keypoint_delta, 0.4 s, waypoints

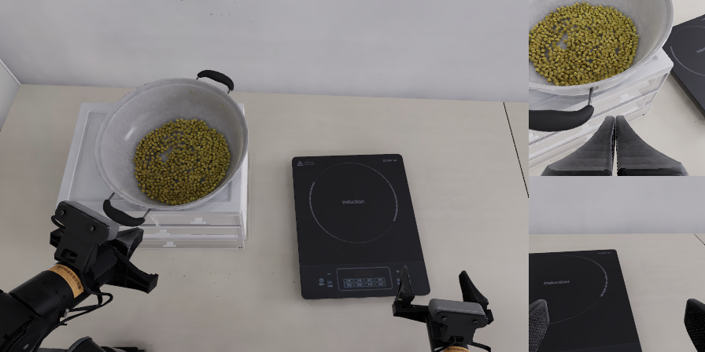R 315 749 163, 9 26 96, 100 -1 -9, 99. L -195 590 188, 34 67 66, 90 -3 -43, 0. Camera 935, 0 90 44, 100 0 0

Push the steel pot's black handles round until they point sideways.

L515527529493513490492514488
